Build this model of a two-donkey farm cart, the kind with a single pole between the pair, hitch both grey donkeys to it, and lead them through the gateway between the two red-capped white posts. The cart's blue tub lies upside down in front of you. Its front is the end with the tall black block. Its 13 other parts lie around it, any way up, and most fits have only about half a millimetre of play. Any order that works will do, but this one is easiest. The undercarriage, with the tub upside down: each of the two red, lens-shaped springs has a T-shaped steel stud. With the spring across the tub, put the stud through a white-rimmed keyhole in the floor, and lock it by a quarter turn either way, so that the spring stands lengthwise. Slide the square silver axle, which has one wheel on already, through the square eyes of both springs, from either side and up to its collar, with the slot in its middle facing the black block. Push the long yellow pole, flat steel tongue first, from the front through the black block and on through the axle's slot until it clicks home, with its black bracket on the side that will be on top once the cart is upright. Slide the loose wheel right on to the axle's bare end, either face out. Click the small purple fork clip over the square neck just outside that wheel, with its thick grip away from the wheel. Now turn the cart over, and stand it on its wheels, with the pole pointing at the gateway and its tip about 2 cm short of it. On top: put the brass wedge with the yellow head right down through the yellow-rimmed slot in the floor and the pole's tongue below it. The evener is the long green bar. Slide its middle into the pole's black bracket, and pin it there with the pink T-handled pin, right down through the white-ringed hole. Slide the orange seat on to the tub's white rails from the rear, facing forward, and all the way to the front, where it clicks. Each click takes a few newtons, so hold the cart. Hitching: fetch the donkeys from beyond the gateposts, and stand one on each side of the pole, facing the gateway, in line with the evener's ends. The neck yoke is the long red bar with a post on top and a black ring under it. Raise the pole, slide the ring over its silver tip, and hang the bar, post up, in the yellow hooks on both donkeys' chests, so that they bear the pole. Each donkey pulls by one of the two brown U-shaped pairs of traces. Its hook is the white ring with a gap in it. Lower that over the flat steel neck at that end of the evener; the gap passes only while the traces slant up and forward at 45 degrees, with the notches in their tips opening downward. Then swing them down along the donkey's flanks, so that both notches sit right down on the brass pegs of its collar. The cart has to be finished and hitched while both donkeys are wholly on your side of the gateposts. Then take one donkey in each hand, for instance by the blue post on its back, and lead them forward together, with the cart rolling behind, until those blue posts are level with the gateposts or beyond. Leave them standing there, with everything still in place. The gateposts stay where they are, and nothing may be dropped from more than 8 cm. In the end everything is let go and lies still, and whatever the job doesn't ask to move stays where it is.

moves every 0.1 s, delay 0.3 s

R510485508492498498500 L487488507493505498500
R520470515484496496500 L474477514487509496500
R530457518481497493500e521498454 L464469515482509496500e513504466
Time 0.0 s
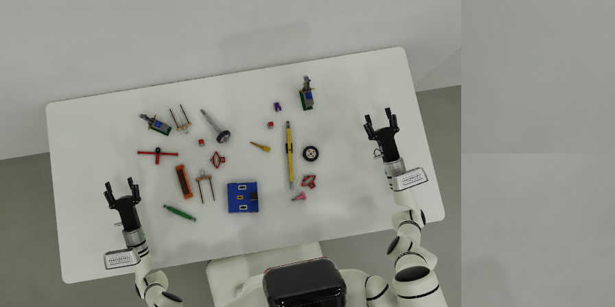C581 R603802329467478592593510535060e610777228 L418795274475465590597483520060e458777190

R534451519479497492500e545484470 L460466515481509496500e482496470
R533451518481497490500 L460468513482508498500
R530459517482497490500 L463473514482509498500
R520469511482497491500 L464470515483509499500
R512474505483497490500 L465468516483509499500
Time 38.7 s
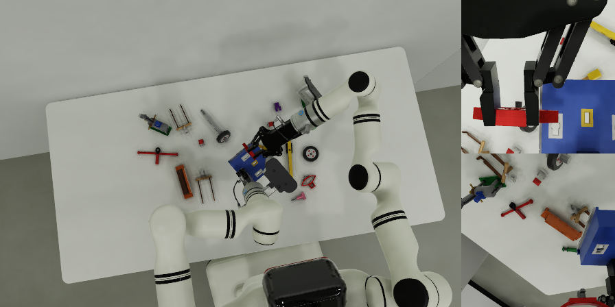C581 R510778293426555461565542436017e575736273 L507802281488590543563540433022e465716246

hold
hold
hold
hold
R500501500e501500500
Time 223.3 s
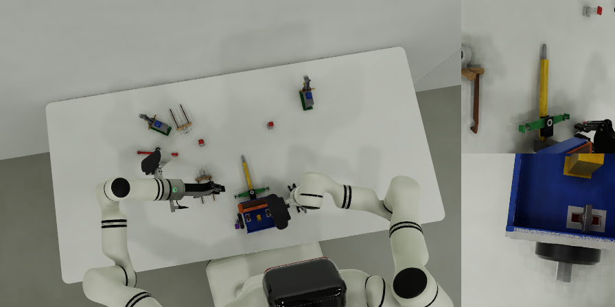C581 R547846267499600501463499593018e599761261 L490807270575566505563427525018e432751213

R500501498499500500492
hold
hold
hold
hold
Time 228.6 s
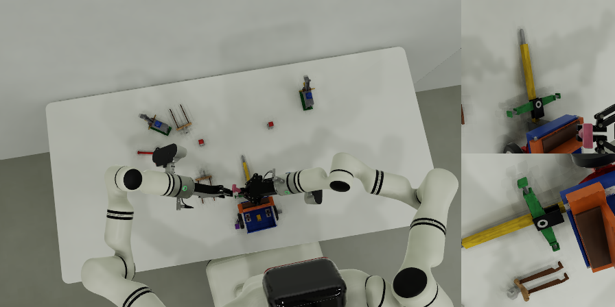C581 R503811269428569491491477403004e615749265 L494799266569572494572432510025e432746219

hold
L504506506
L508510511
L510510511
L507506508
L506506504
L506506501
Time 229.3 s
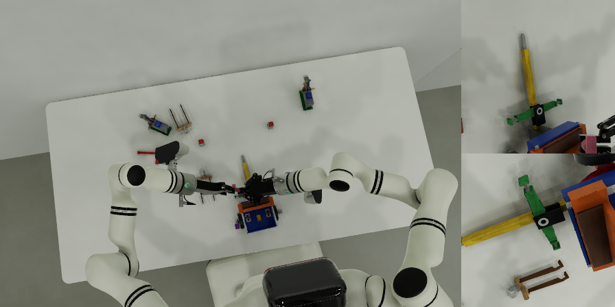C581 R503811269428568491491477403004e614749265 L496802269569572494572432510025e434746221

L506506500
L505506500
L504505500
L504504500
L504505499
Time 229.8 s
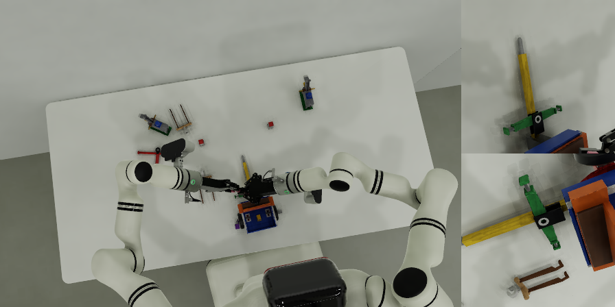C581 R503811269428568491491477403004e614749265 L499805271569572494572432510025e437747223

L504504499
L502502499500500500475
L500501500500500500475
L500501499500500500486
L500500499500500500490
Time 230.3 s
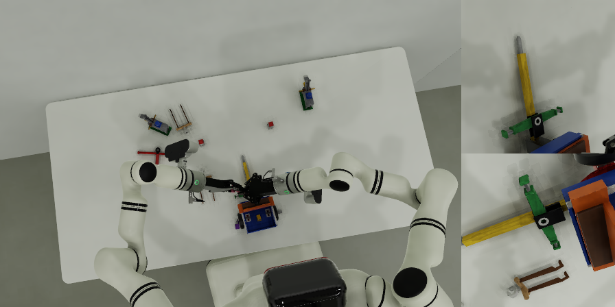C581 R503811269428568491491477403004e614749265 L501807271569572494572432510019e438748223

L500500499500500500490
L500500499500500500490
hold
hold
hold
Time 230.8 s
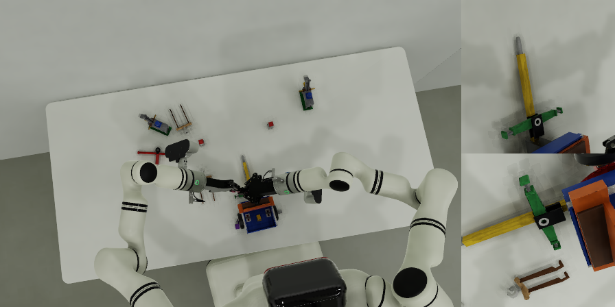C581 R503811269428569491491477403004e614749265 L501807271569572494572432509011e438748223

hold
R500500500500500500516
R500500500500500500516
R500500500500500500513
hold
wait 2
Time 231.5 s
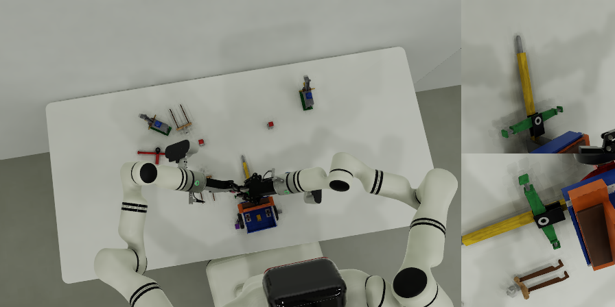C581 R503811269428568491491477403017e615749265 L501807271569572494573432509011e438749223

hold
R508493501
R516486502
R519485503
R518487502
R515499509495506499500 L504507501501500507490
R513511517491512499500 L508513502502499514490
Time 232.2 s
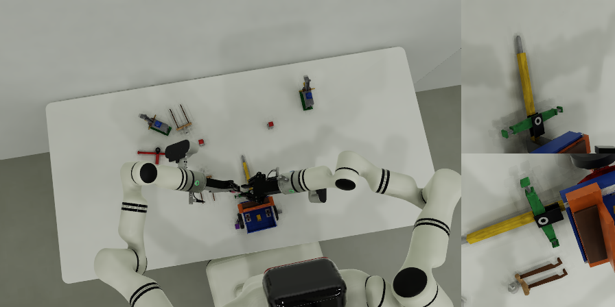C581 R507807270428568491491477403019e618747264 L501807271569572494573432509011e438749223

R514516521489514499500 L511514502504500517490
R512515520488514499500 L510515502504501518490
R512515520488515499500 L510515502504501517490
R512516520488514499500 L511514503505501517490
R511516520488514500500 L512515503504501517490
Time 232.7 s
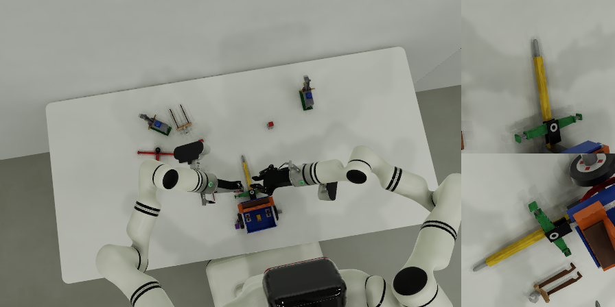C581 R514809277427568494476466409019e622747262 L504813271553585497584447510010e440748225

R510516520488514500500 L513514503504502517490
R501520516488514500500 L513514502504502517490
R492522515488515500500 L513514501504501517490
R485523512488514500500 L512516501503501517490
R485524513489513500500 L511518501503502516490
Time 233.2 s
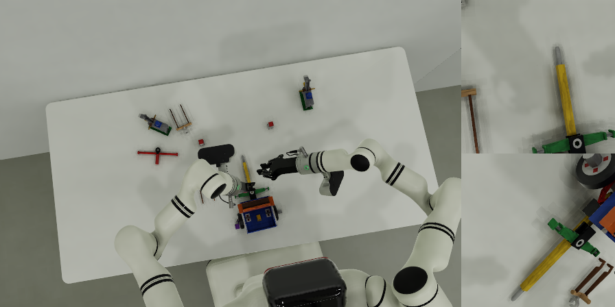C581 R519818288427569498454449427019e621750260 L508821272525597502596475509010e450745233

R490514507494507500500 L508511501502502509490
R491512506495507500500 L505509500
R490514508493509501500 L499511501
R490515507493508501500 L500512500
R494508504496504500500 L500508500
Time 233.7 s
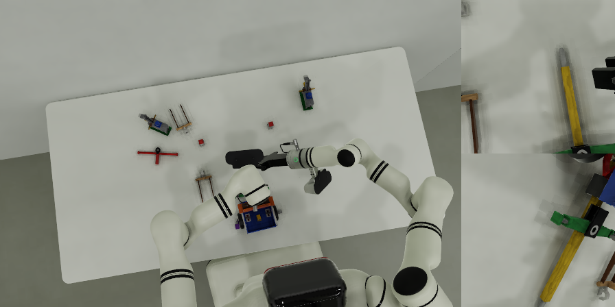C581 R513828294427569501440438449019e613756261 L513828272502600506600498508010e466744240

R495506504497503500500 L500503500
R495507504497504500500
R494507503497504501500
R495506503497504501500
R496505503497504500500 Le499494503
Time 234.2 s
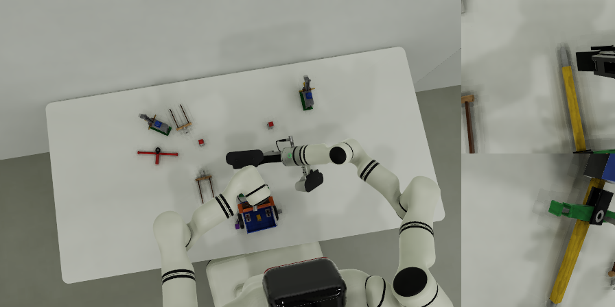C581 R510833297427569503436434461019e607759261 L513832273502600506600498508010e466746239

R496505503497503500500 Le499493503
R496506503498502500500 L500498502
R497504502498502500500
R497501500
hold
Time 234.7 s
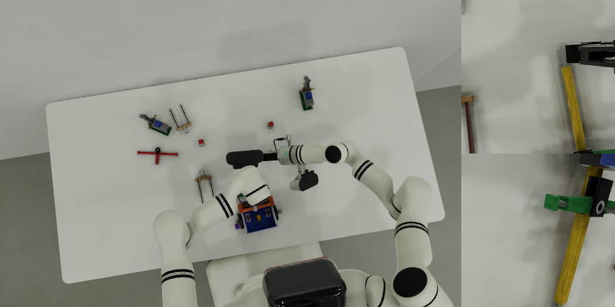C581 R508836299427569504434432469019e604760261 L513832273502600506600498508010e466744240

hold
hold
hold
hold
L500502499
